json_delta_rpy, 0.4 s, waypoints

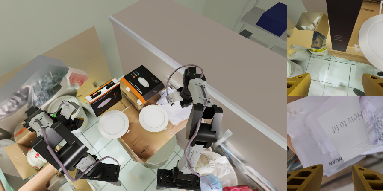R 394 -207 103, 11 4 -99, 93 34 12, 34. L 239 344 122, 64 -38 -67, -51 -86 0, 61. Camera -84 -12 890, 53 2 -84, 9 -100 3

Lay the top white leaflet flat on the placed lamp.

{"right": {"position": {"x": -4.3, "y": 5.2, "z": -67.5}, "rotation": {"roll": -0.1, "pitch": -0.6, "yaw": 0.5}, "grip": 0.37}, "left": {"position": {"x": 0.0, "y": 0.1, "z": 0.0}, "rotation": {"roll": 0.1, "pitch": 0.0, "yaw": 0.0}, "grip": 0.66}}
